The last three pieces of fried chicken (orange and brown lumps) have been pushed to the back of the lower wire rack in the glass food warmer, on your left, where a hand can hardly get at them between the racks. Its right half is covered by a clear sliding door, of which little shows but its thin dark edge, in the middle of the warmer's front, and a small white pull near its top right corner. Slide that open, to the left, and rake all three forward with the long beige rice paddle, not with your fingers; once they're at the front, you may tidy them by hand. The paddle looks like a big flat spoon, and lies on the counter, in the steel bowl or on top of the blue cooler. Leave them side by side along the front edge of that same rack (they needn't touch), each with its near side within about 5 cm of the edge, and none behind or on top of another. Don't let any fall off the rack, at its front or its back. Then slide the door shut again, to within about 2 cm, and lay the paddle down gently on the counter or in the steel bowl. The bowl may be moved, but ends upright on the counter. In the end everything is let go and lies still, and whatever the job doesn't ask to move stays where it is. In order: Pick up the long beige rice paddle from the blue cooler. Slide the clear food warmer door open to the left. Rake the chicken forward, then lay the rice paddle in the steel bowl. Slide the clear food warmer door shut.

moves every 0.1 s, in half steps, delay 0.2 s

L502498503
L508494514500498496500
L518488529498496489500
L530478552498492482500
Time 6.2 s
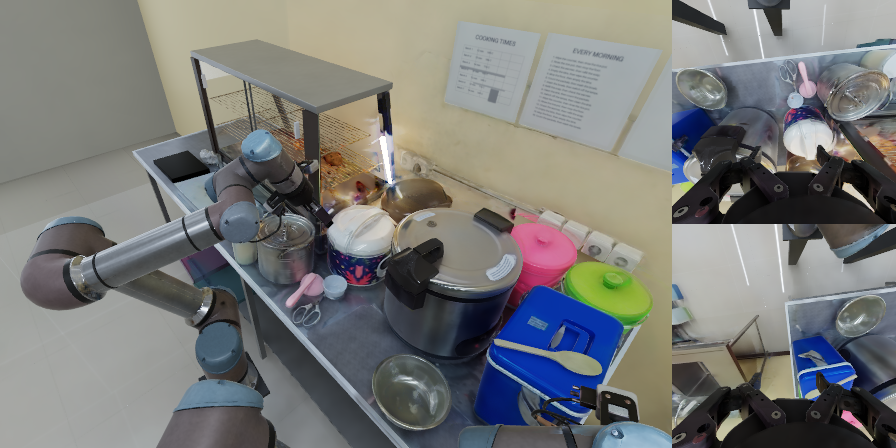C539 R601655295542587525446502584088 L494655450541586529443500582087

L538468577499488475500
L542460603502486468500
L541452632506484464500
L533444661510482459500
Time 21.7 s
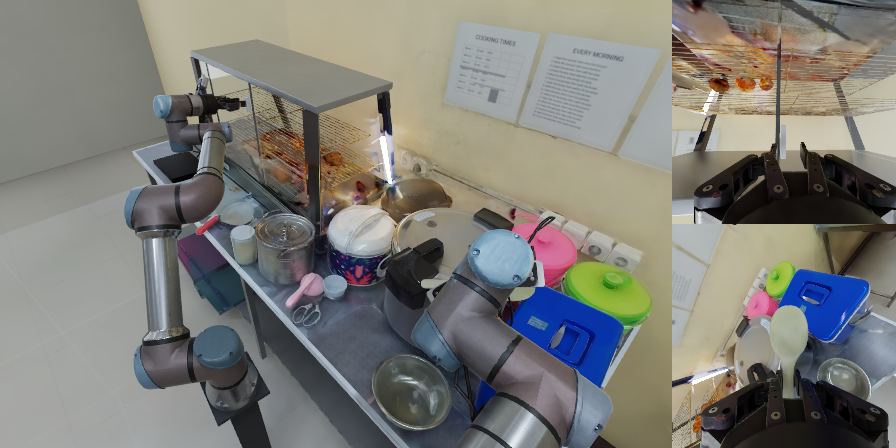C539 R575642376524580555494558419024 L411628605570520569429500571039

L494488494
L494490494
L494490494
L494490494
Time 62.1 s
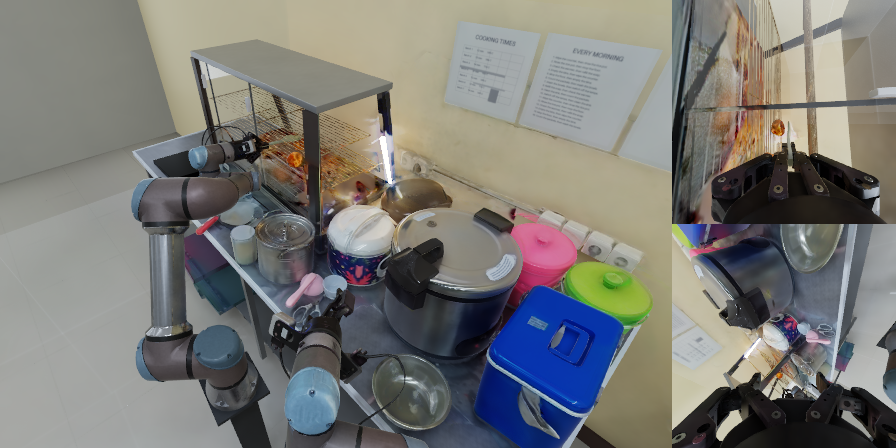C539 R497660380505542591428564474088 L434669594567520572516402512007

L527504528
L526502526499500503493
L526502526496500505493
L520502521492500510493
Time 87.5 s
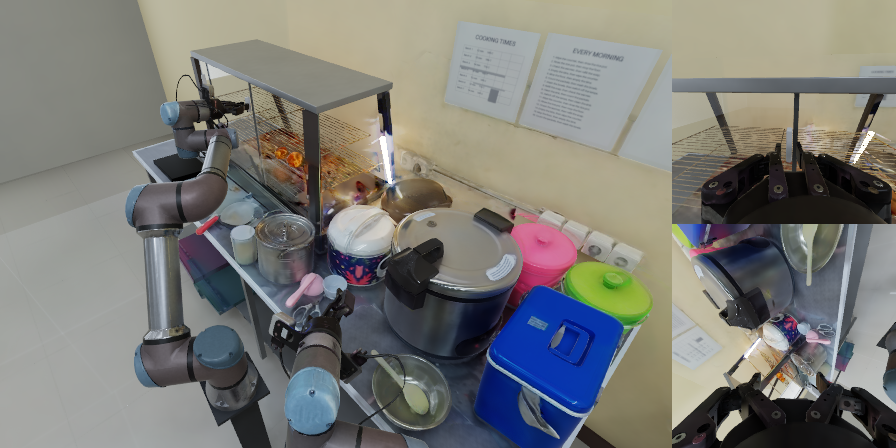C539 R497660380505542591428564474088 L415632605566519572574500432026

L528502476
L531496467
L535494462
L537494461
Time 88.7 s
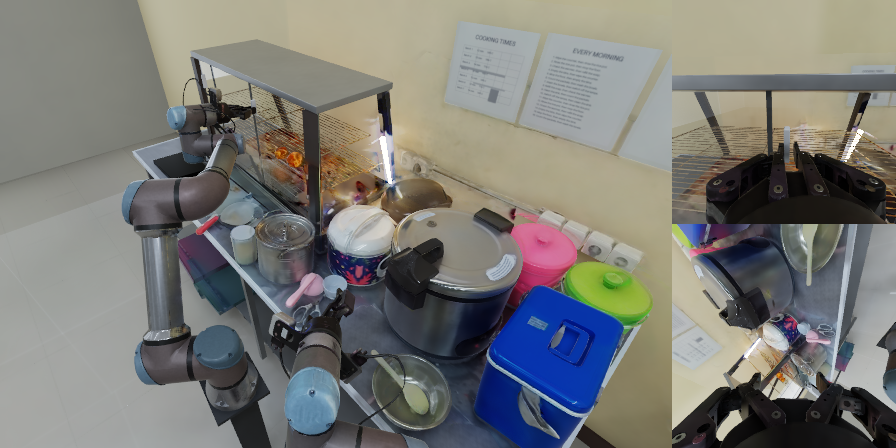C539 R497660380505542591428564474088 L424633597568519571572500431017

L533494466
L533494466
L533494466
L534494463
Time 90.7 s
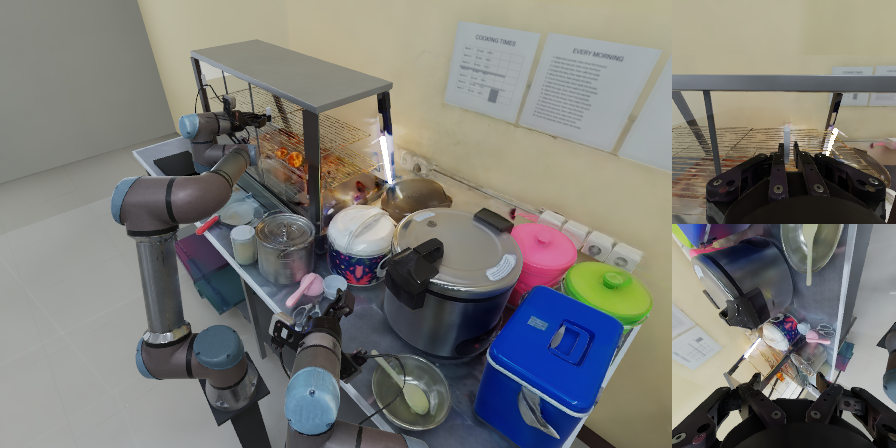C539 R497660380505542591428564474088 L442633577570520568570499428017

L536496459503502501500
L531496467
L530496465
L532496464500504500500
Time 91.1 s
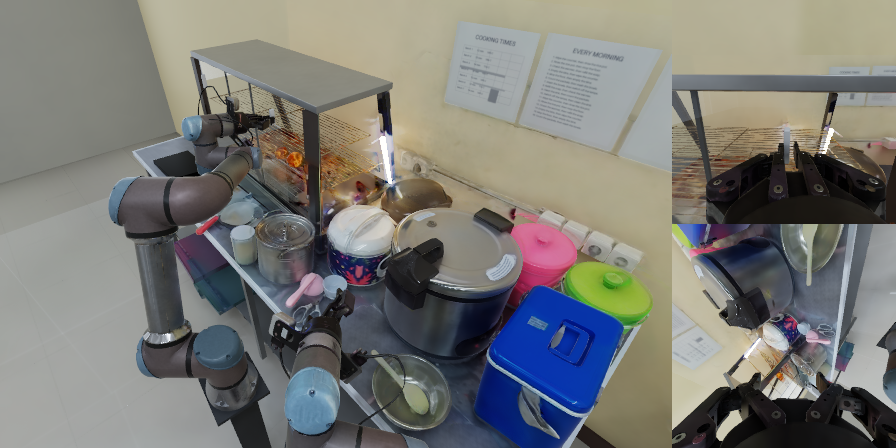C539 R497660380505542591428564474088 L445633572570520568570499428017

L534496463
L534496460
L536496459
L538496458
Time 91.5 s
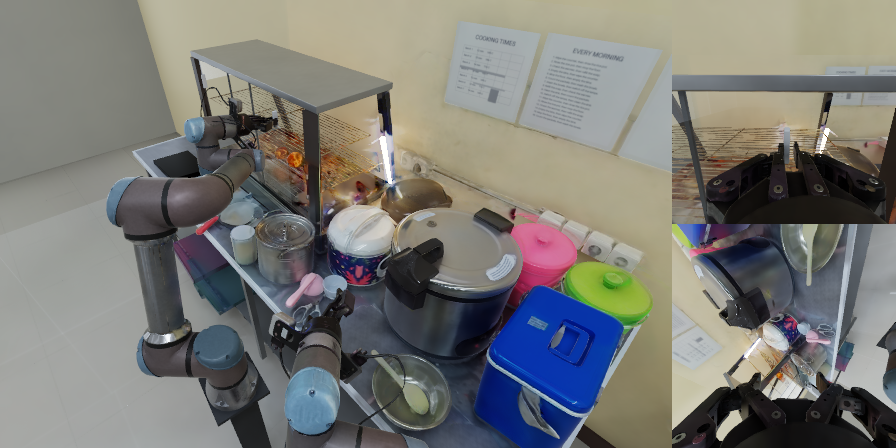C539 R497660380505542591428564474088 L449633569571520568569500428017

L530496465
L530496465503504501500
L532496464
L534496463
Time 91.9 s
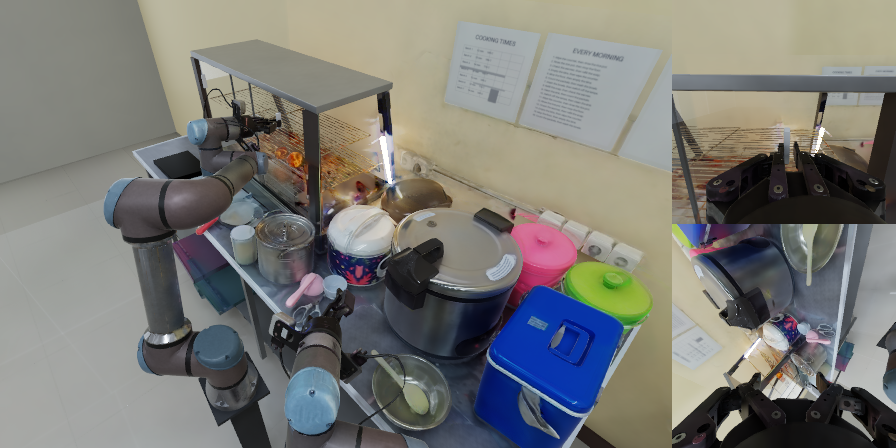C539 R497660380505542591428564474088 L452633564571520567569499427017

L534496460
L536496459
L536496459
L530496465
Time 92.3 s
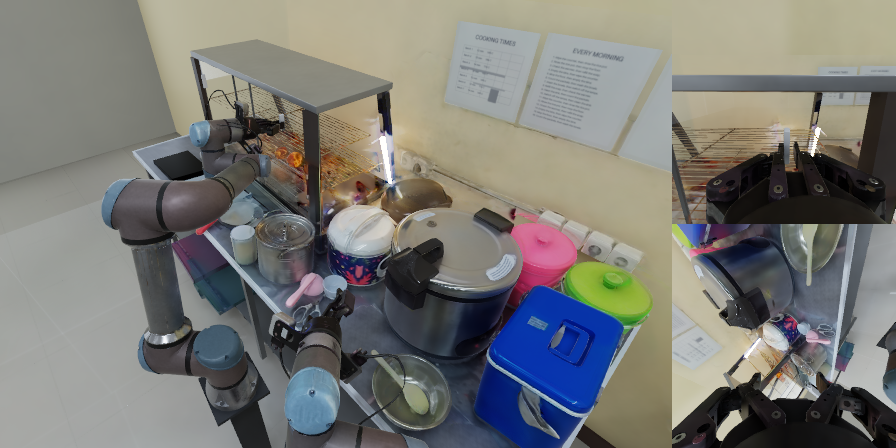C539 R497660380505542591428564474088 L456633561572520566568500426017

L530496465500504500500
L532496464
L534496463
L534496460
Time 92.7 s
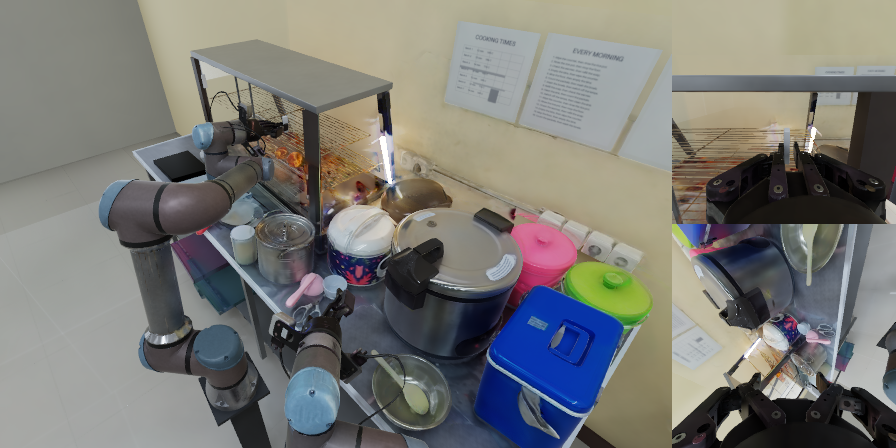C539 R497660380505542591428564474088 L459633557572520566567500426017

L536496459
L536496459
L530496465
L530496465502502499500
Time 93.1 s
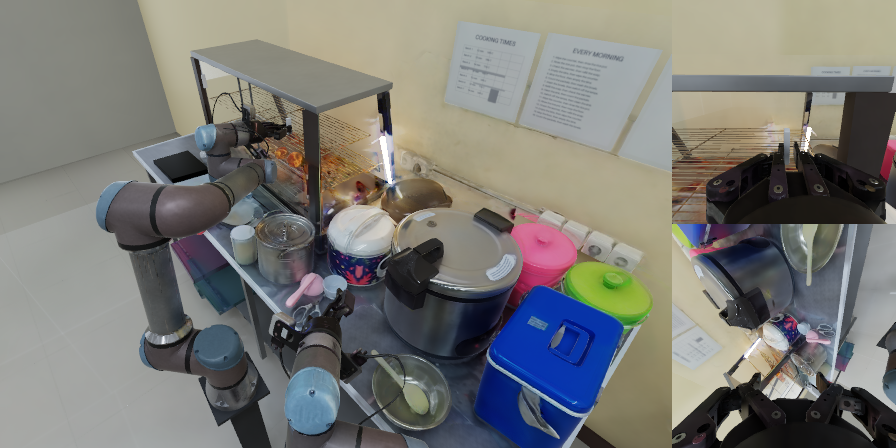C539 R497660380505542591428564474088 L464632552573520565567500426017

L532496464
L526496470
L524496474
L519498477
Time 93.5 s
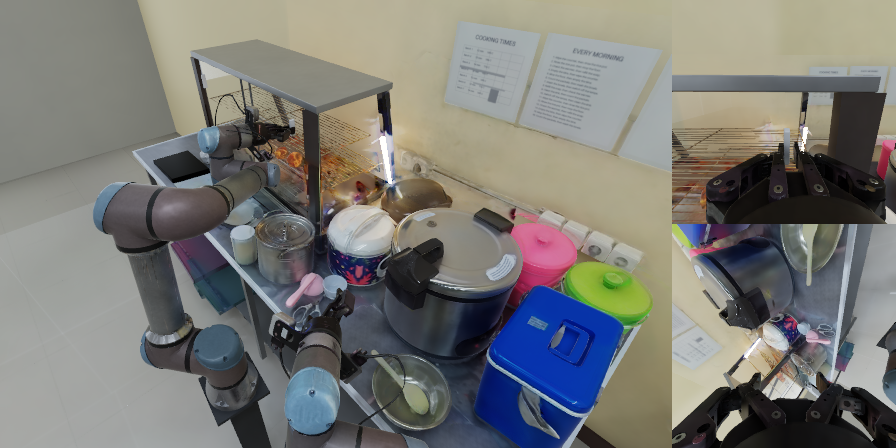C539 R497660380505542591428564474088 L466632549573520565567500426017

L518496480
L516496481
L506490480500502500509
L498482478500502500509
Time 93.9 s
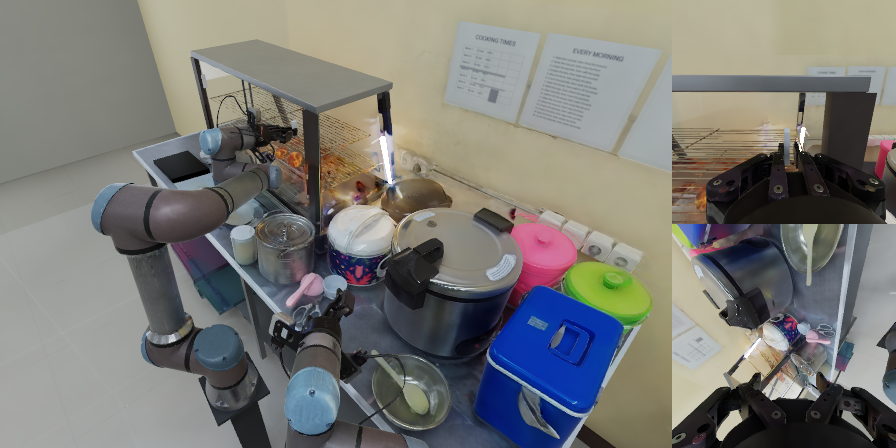C539 R497660380505542591428564474088 L468632546573519565567500425017

L490474476500502500509
L483468473502502499509
L478468476500502500540
L477466474500502500540
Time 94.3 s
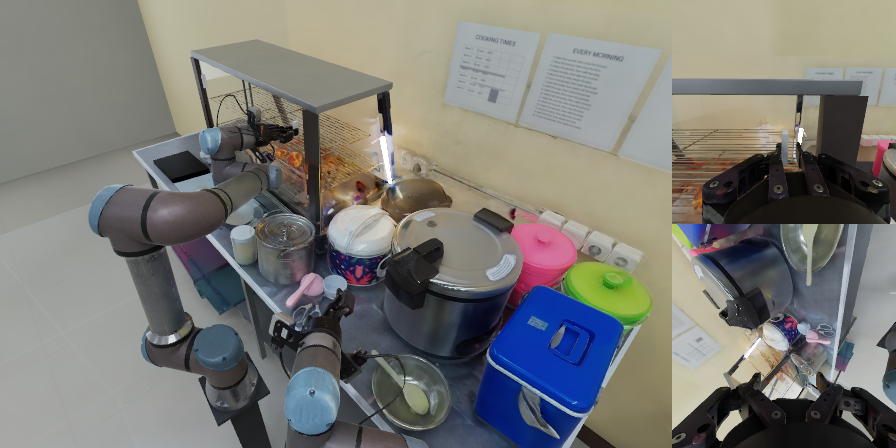C539 R497660380505542591428564474088 L468630544574520565566500425026

L475464475500502500540
L475462475502500499540
L475460475502500499540
L475460475502500499533
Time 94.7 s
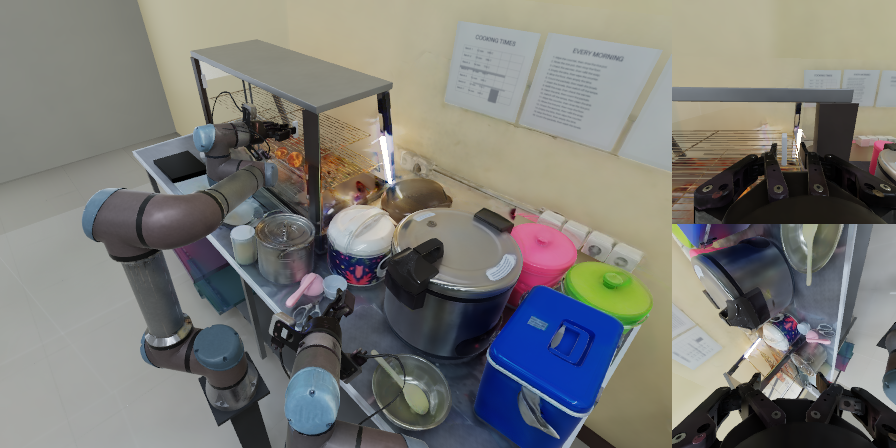C539 R497660380505542591428564474088 L465627541574520564566499425054

L475460475502500499521
L477464479500500500521
L482472483501500502510
L490480487
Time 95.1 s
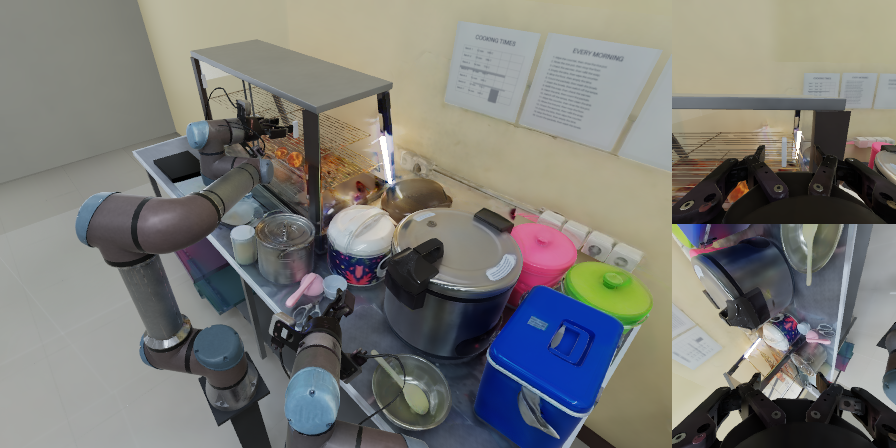C539 R497660380505542591428564474088 L463623539574519564566499425082

L495488491
L497492495
L500494496
L500494496
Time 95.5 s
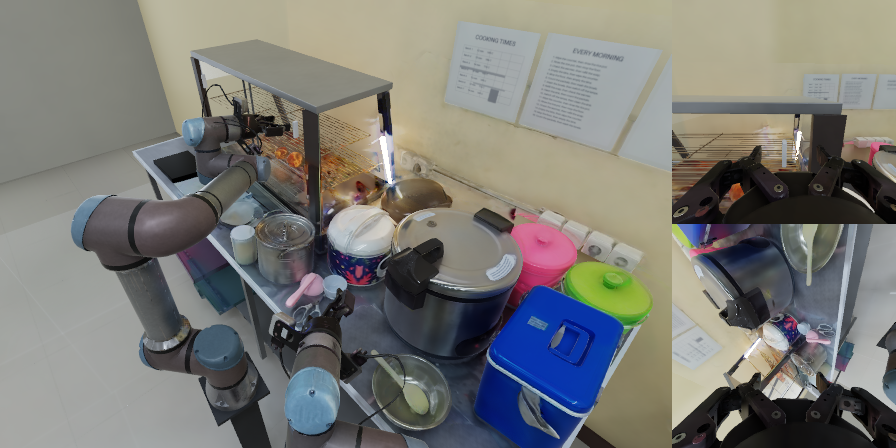C539 R497660380505542591428564474088 L461621538574520565566500425087

L501494497
L501496497
hold
hold
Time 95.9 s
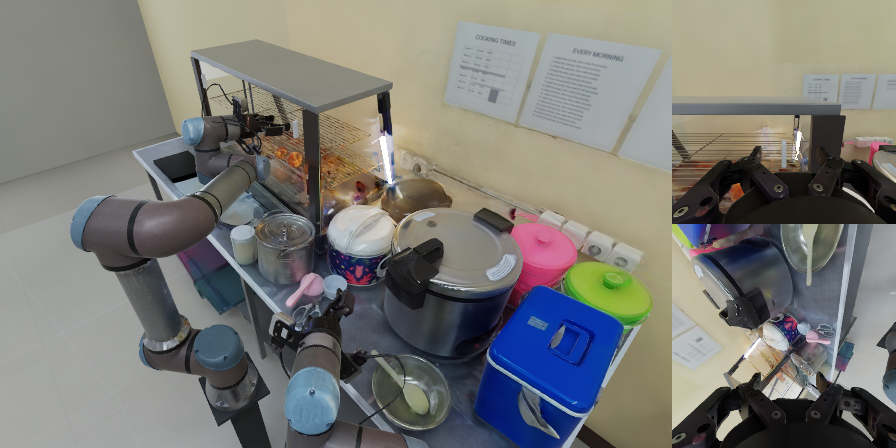C539 R497660380505542591428564474088 L461620537574520565566500425087

hold
hold
hold
hold
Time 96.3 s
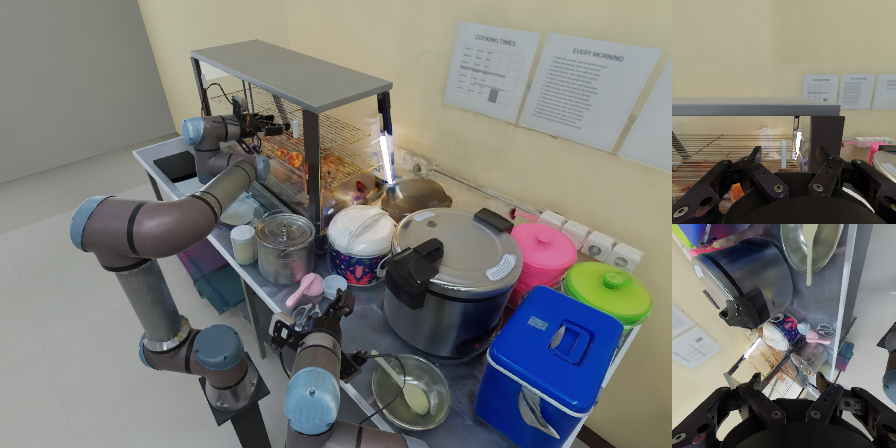C539 R497660380505542591428564474088 L461620537574520565566500425087

hold
hold
hold
hold
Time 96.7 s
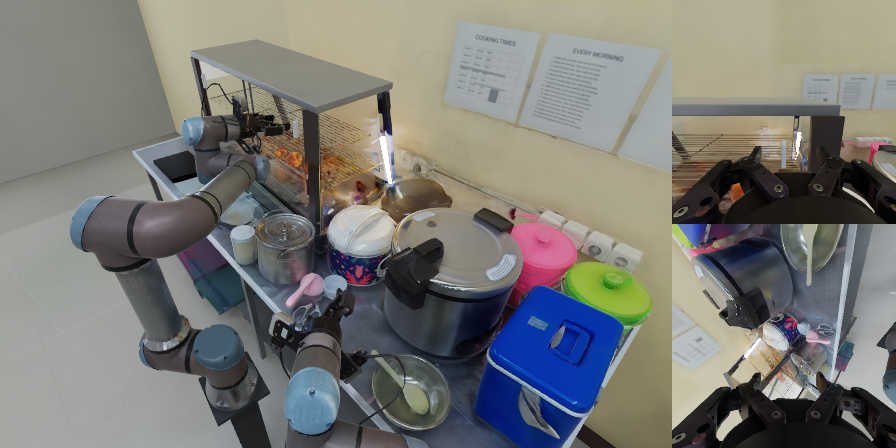C539 R497660380505542591428564474088 L461620537574519565566500425087

hold
hold
hold
hold
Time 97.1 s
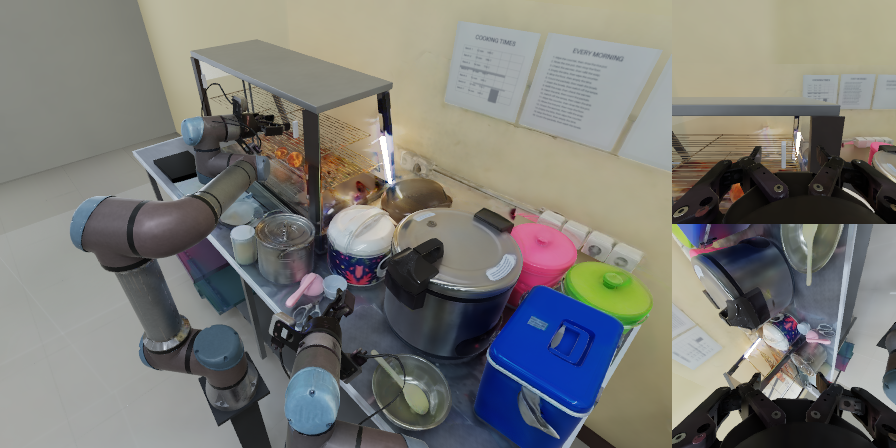C539 R497660380505542591428564474088 L461620537574519565566500425087

done
